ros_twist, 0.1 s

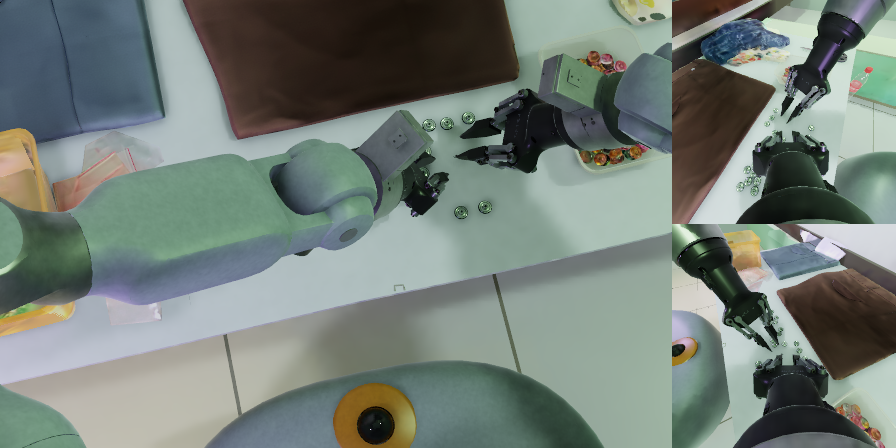R 478 -178 28, 24 52 -82, 91 -42 -1, 24. L 458 -138 31, 25 -51 -82, -90 -43 -1, 23. Camera 96 66 1229, 26 -6 -96, -22 -97 0

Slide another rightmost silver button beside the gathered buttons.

right_twist: {linear: {x: 0.076, y: 0.006, z: -0.012}, angular: {x: -0.03, y: -0.06, z: -0.19}}
right_gripper: {position: 0.024}
left_twist: {linear: {x: 0.046, y: 0.012, z: -0.012}, angular: {x: 0.02, y: -0.01, z: 0.11}}
left_gripper: {position: 0.024}
